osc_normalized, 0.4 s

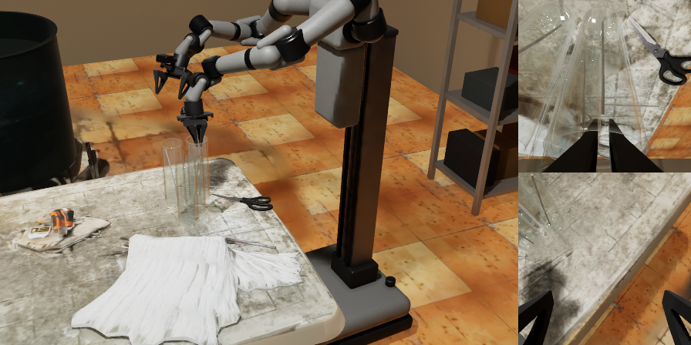R 543 -239 275, 52 37 -77, 58 -81 0, 90. L 540 20 206, 3 30 -95, -100 9 0, 9. Base. Camera 1144 1702 1120, -38 -78 -50, -90 43 0

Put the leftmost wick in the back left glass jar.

[0.000, 0.000, 0.000, 0.000, 0.000, 0.000, -1.00, -0.108, 0.087, 0.326, -0.215, -0.111, 0.129, 0.82, 0.000, 0.000, -0.003]
